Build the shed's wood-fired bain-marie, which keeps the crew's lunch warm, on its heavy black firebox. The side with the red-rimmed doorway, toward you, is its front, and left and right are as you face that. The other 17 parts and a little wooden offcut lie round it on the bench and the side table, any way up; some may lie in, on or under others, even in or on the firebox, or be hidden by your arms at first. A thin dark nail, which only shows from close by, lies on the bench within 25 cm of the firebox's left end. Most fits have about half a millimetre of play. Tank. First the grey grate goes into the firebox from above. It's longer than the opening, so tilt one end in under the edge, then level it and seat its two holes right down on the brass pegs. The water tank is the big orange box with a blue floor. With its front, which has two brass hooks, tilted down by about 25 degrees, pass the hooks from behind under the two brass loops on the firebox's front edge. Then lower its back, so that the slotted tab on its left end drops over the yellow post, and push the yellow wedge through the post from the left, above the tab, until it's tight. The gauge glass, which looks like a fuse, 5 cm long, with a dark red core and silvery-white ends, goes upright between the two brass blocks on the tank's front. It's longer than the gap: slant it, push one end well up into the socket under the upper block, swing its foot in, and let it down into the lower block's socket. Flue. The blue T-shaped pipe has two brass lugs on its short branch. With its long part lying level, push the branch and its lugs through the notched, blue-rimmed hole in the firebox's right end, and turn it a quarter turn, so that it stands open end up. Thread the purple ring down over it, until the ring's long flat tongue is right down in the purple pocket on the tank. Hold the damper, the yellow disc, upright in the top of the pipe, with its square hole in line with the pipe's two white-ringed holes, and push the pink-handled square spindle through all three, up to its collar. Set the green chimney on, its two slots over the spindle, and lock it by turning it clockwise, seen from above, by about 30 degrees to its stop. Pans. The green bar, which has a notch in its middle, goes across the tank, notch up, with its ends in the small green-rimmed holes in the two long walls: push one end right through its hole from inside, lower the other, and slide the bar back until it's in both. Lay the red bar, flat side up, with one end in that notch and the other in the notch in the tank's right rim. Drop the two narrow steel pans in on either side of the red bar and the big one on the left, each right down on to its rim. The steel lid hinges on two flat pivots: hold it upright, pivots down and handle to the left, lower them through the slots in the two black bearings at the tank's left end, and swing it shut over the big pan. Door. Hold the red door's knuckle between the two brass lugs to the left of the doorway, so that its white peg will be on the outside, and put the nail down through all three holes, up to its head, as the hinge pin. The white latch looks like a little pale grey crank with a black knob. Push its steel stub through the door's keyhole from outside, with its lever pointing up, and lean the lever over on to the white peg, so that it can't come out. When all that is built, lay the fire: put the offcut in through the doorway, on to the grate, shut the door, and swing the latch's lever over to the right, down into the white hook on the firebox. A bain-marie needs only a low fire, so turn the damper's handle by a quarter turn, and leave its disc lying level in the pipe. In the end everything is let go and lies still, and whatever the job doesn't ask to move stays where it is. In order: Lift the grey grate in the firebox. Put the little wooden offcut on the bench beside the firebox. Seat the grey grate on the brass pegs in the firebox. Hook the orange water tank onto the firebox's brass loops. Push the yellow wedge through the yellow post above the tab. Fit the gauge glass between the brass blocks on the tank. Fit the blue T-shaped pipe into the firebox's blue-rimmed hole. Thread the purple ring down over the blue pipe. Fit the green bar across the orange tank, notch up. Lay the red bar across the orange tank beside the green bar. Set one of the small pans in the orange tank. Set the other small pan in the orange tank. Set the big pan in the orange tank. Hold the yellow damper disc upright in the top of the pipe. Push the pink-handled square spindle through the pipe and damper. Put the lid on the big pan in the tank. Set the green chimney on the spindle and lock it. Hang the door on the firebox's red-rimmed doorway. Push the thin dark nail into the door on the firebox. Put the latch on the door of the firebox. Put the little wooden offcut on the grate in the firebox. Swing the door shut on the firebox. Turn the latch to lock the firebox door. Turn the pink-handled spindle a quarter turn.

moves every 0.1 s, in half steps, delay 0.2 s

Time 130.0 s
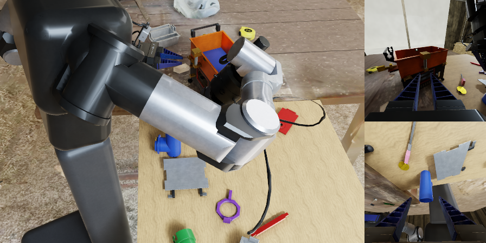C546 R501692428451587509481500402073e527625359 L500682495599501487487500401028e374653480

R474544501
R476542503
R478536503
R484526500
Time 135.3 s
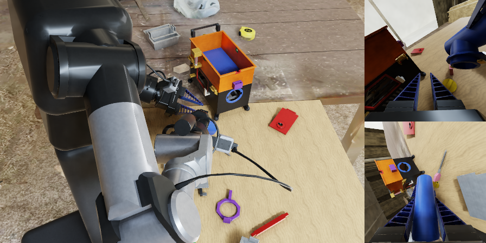C546 R512694430523558578470580449048e486627314 L516705459594528483472538412028e392659492

R553510524526516479490
R558512529524516479490
R561514535524516481490
R563514537524516481490
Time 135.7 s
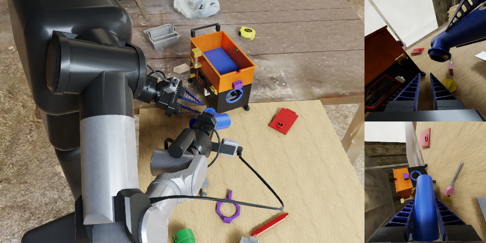C546 R521695435537540584478591466048e475638318 L516705459594528483472538412028e392659492

R561516537522514481490
R543514527515510488490
R537512524511508491490
R535508526513508488490
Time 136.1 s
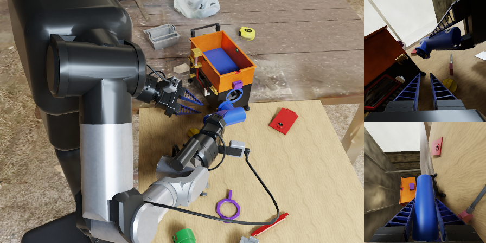C546 R533698443552518584489598486048e469652332 L516705459594528483472538412028e392659492

R533506524511508489490
R528508519509506493490
R520502512507504495490
R512502513504502496490
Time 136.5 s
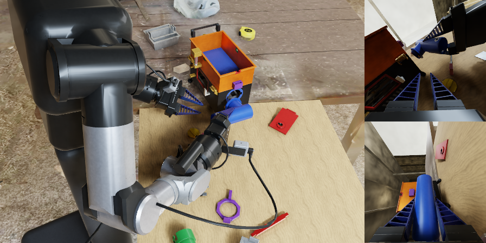C546 R540700448557507582495600495048e470658341 L516705459594528483472538412028e392659492

R508500515
R508498515504502496490
R506498513
R505498511
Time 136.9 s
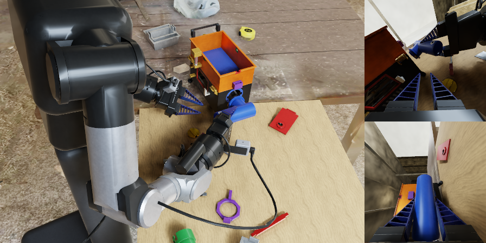C546 R542701451559503581498600498048e471660346 L516705459594528483472538412028e392659492

R507496511504500498490
R505498511
R503500508
R500498504
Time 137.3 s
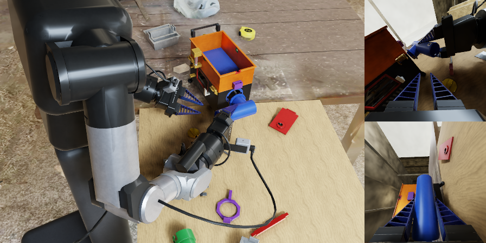C546 R543701453559501581499600499048e471662349 L516705459594528483472538412028e392659492

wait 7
R498500502
R496502504500502502490
R496502504
R496502502500500504490
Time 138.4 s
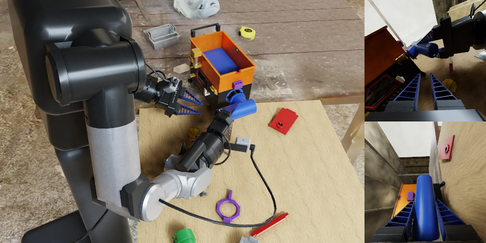C546 R543701454559500581500600500048e471662350 L516705459594528483472538412028e392659492

hold
hold
hold
hold
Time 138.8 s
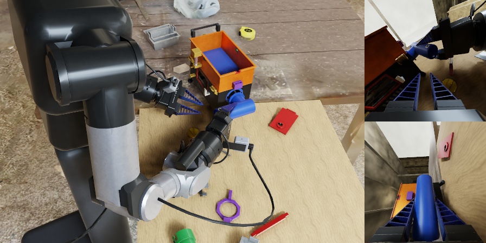C546 R542701455559501581498600500048e471662351 L516705459594528483472538412028e392659492

R500500500
R498502502
R496502504
R497500506
R499500506
R499500506
R497500506
R497500508
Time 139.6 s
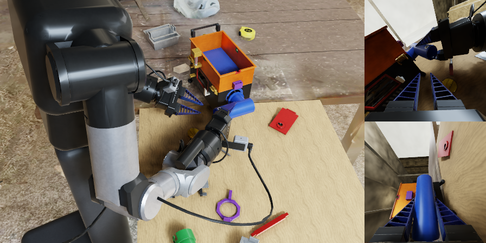C546 R542701456559502580497600500048e470662351 L516705459594528483472538412028e392659492

R495500511
R500500500
hold
hold
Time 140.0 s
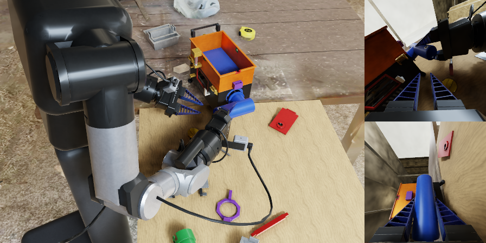C546 R542701456560501580498600500048e470662352 L516705459594528483472538412028e392659492

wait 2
R498500502
R498498504
R499500506
R497500508
R500500500
hold
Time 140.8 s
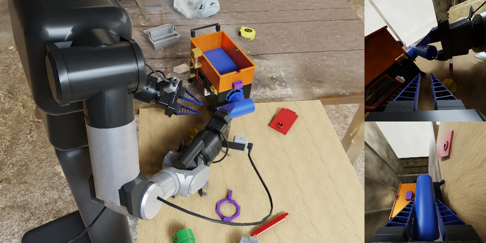C546 R542701456560501580498600500048e471662351 L516705459594528483472538412028e392659492

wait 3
R502500498
R504500496
R503500494
R503500492
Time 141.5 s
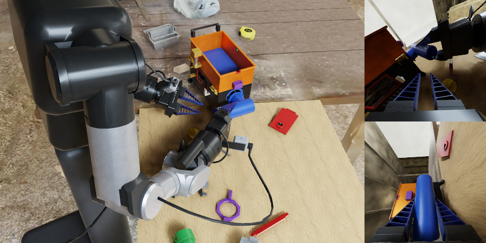C546 R542701456559501581498600500048e471662351 L516705459594528483472538412028e392659492

R503500494
R502502498
hold
hold
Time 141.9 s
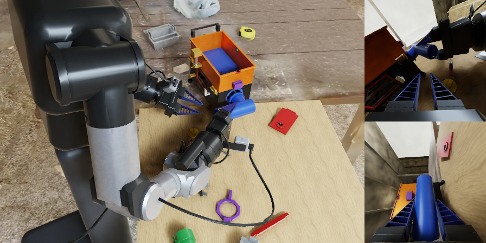C546 R542701455559501581498600500048e471662351 L516705459594528483472538412028e392659492

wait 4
R502498500
R502496498
R502494500
R502496500
R502496500
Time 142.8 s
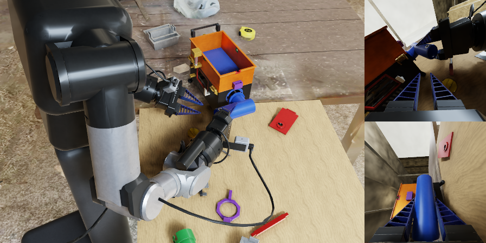C546 R542701455559501581498600500048e471662351 L516705459594528483472538412028e392659492

R502496500
R498496502
R497500506
R497500508
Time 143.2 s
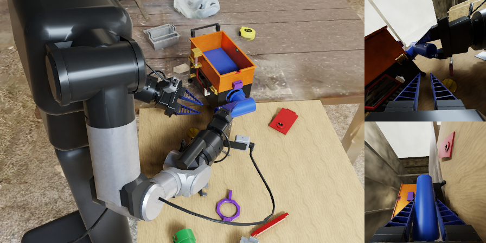C546 R542700455559501581498600500048e471662351 L516705459594528483472538412028e392659492

R497500506
R497500506
R495500509
R500500500
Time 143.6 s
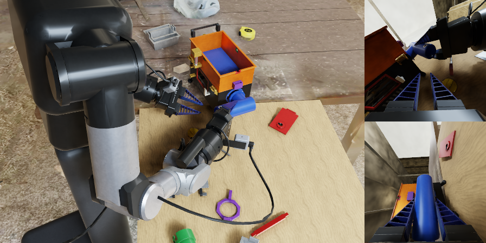C546 R542700456560501580498600500048e471662351 L516705459594528483472538412028e392659492

hold
hold
hold
hold
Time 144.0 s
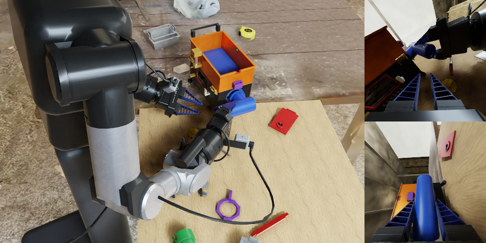C546 R543700456560501580498600500048e471662351 L516705459594528483472538412028e392659492

R500500498
R502500496
R503498494
R503498494
R502498498
hold
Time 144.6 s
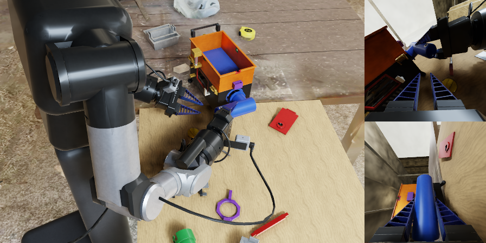C546 R543700456559502581498600500048e471662351 L516705459594528483472538412028e392659492

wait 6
R498502500
R496502498
R496504498
R496502498
R496502504
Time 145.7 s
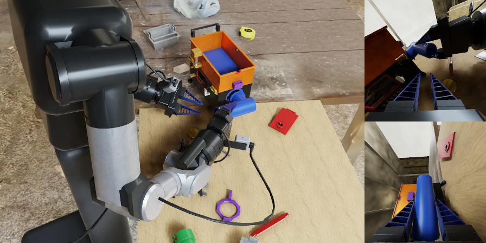C546 R542700455559501580498600500048e471662350 L516705459594528482472538412028e392659492

R497502506
R497502508
R497502506
R497502506
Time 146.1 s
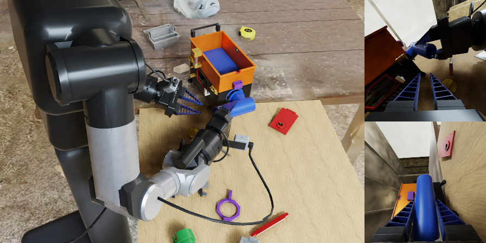C546 R542700456560501580497600500048e471662351 L516705459594528483472538412028e392659492

R500500500
hold
hold
hold
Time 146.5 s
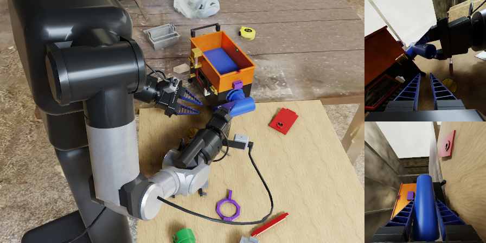C546 R542700456560501580498600500048e471662351 L516705459594528482472538412028e392659492

hold
R502500498
R503500494
R501498494506500503490
R500498498513498507490
R500502498513498509490
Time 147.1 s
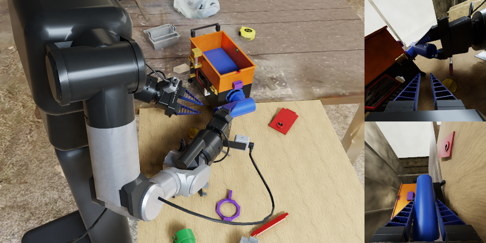C546 R542700455559501580497600501048e471662351 L516705459594528482472538412028e392659492

R502502496513498509490
R502502498506500503490
R502504498
hold
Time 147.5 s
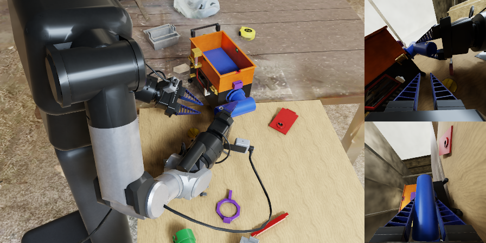C546 R542699455558496581492599511048e473662351 L516705459594528482472538412028e392659492

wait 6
R498502502
R497502506
R498500504
hold
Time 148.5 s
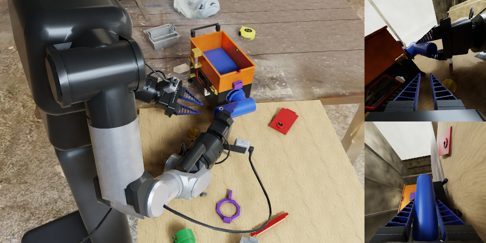C546 R542700455559496581492599510048e473662352 L516705459594528482472538412028e392659492

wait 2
R500500502
R498500502
R498500504
R497500506
R495500509
R495500509
R497500508
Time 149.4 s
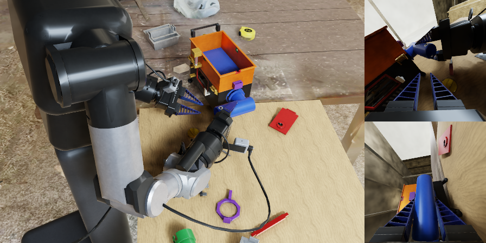C546 R542700456559496581492599510048e473662353 L516705459594528482472538412028e392659492

R500500500
hold
hold
hold
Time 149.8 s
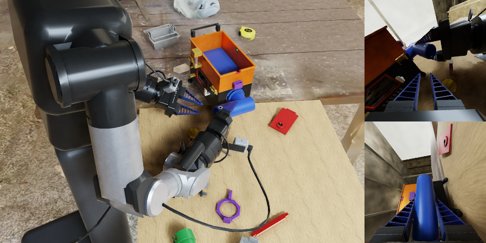C546 R542700456559496581492599511048e473663353 L516705459594528482472538412028e392659492

hold
R498498502
R498498504
R498500504
R497500506
R495500509
R500500500
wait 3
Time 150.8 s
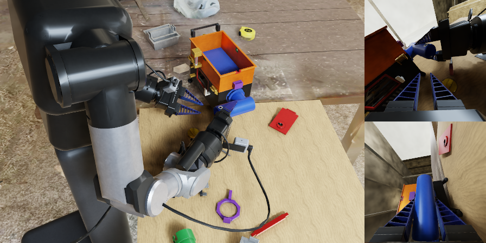C546 R542700456559496581492599511048e473663353 L516705459594528482472538412028e392659492

hold
R500500498
R502500496
R503500494
R503498494
R502498496
R502498500
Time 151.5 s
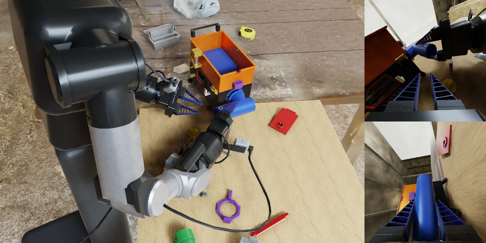C546 R542700456559497581492599510048e473662352 L516705459594528482472538412028e392659492

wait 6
R500498502
R500498504498498498490
R500498504
R499498506
R495500507
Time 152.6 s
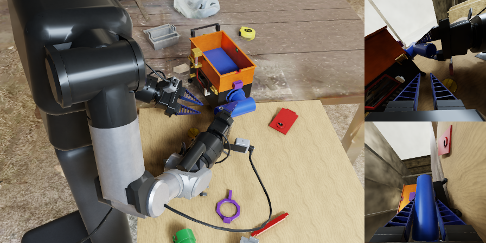C546 R542700456558497581492599510048e474662352 L516705459594528482472538412028e392659492

R495500507
R495500509
R500500500
hold
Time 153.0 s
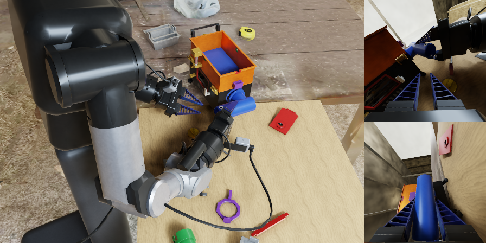C546 R542700456558497581492599509048e474662352 L516705459594528482472538412028e392659492

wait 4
R498502500
R498502498500500498490
R500502496
hold
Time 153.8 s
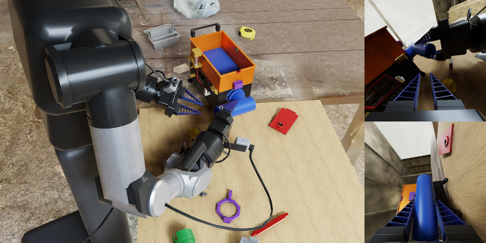C546 R542700456558496581493599509048e474662352 L516705459594528482472538412028e392659492

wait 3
R498502502
R496502504
R497500506
R497500508
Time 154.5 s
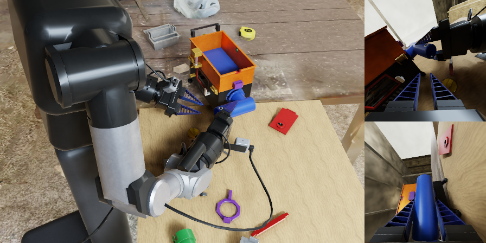C546 R542700456558496581493599509048e474662352 L516705459594528482472538412028e392659492

R495500509
R493500511
R500500500
hold
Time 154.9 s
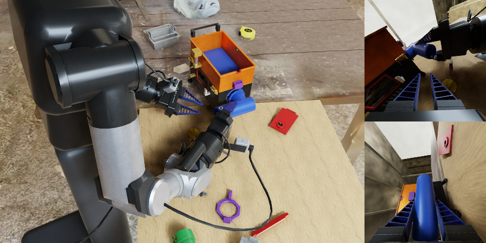C546 R542700456558496581494599509048e474662353 L516705459594528482472538412028e392659492

hold
hold
hold
R498498504
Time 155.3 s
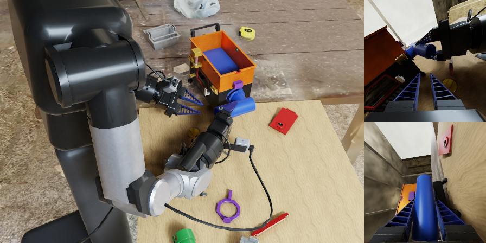C546 R542700456558496581493599509048e474662353 L516705459594528482472538412028e392659492

R496496504502500498490
R495496505
R493498505
R493498505
R493498505
R495498505
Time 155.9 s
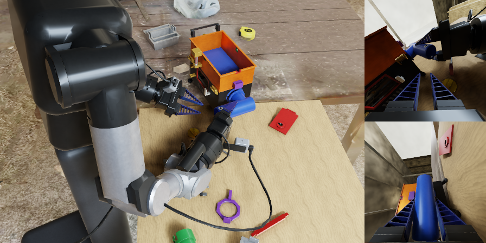C546 R542700456558496581494599510048e474663353 L516705459594528482472538412028e392659492

R495498505
R495498505
R495498505
R494498503
R494498503
R495498505
R495498505
R495498505
R496498504
R496498502
R496496500
R496496502
R496496502
R496496502
R498498502
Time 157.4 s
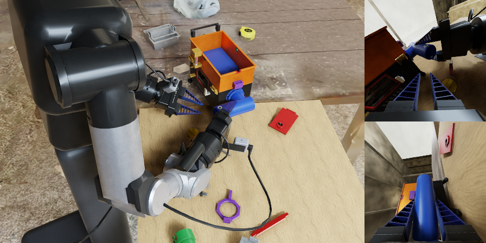C546 R542700456558495581494599510048e474663353 L516705459594528482472538412028e392659492

R498498502
R496498502
R496498502
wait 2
R498498502
R500498502
R500498504
R503498506
R503498506
R502500502
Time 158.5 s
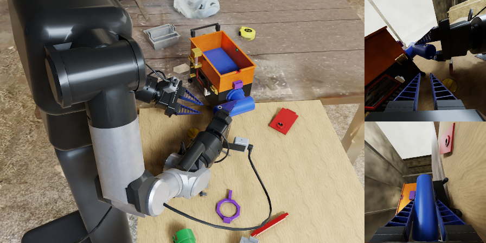C546 R542700457558495581494599510048e473662353 L516705459594528482472538412028e392659492

hold
hold
hold
hold
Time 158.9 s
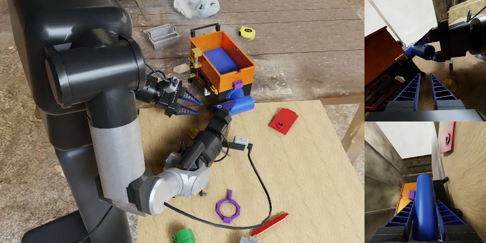C546 R541700458558495581494599510048e474663354 L516705459594528482472538412028e392659492

hold
R500500502
R500500504
R498500504
hold
R498500504
R499500506
R500500500
hold
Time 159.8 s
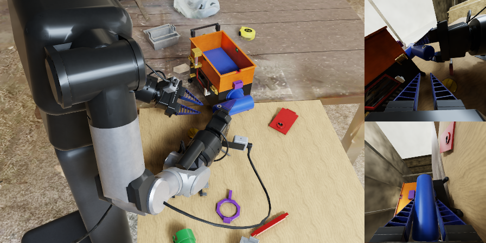C546 R541700458558495581494599510048e473663354 L516705459594528482472538412028e392659492

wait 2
R500498502496500515490
R500496502491500529490
R500494502488500532490
R500492502486500532490
R500492502486500532490
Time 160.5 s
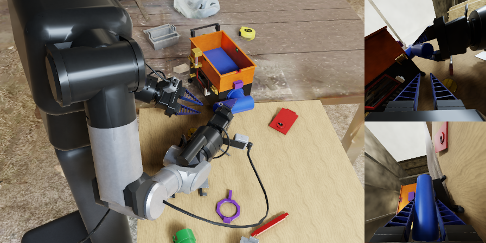C546 R542699458558506581481598506048e473662350 L516705459594528482472538412028e392659492

R500492502486498532490
R500492502486498532490
R500492502486500532490
R500492502488500532490
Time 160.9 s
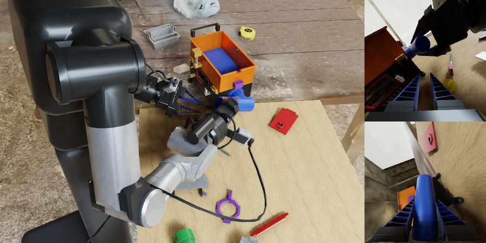C546 R542698459554528580458591496048e473660346 L516705459594528482472538412028e392659492

R502492502488500532490
R502494502486500532490
R502492504486500532490
R504494504486498532490
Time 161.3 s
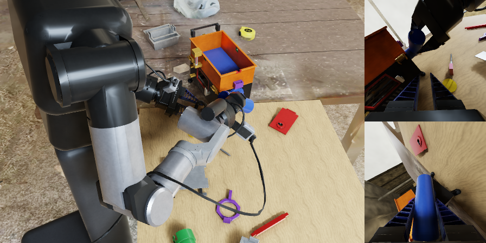C546 R543697459546546576440579488048e476660347 L516705459594528482472538412028e392659492

R504494504486498532490
R504494504486500532490e552492532
R504496504488500532490e551490536
R504496504488500532490
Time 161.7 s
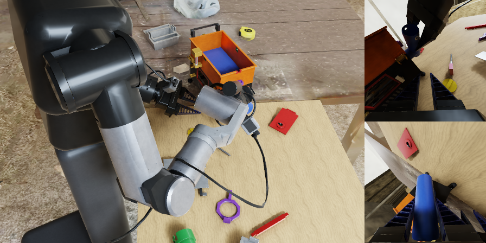C546 R544696459533563570423561481048e488659351 L516705459594528482472538412028e392659492

R504496504486498532490
R506496503486498532490
R506498503486500534490
R506498503486500534490
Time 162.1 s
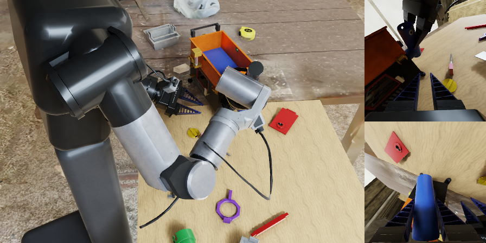C546 R545695460514577562410537475048e501654360 L516705459594528482472538412028e392659492

R506498503486500532490
R506500503486500532490
R504500504486500534490
R502500502492500521490
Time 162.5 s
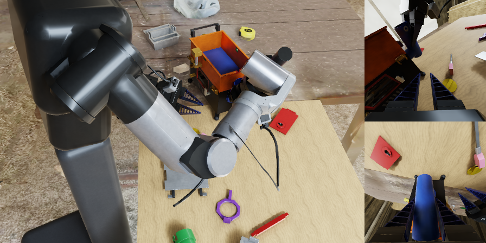C546 R546694460495584554405512472048e511648369 L516705459594528482472538412028e392659492

R500500500499500506490
hold
hold
hold
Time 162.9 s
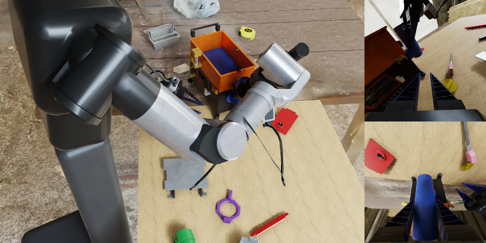C546 R547694461485585550404499472048e516644375 L516705459594528482472538412028e392659492

R498500500500500502519
R498500500500500502519
R498500500500500500515
hold
hold
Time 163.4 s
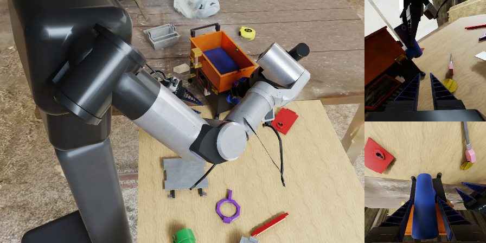C546 R547694461484585550404499472063e516644375 L516705459594528482472538412028e392659492

R502504498
R502504498
R500504498
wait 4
R505480487 L498484498509508493500
R507460477 L498466496520518484500
R509452459500502500500 L496462498522518481500
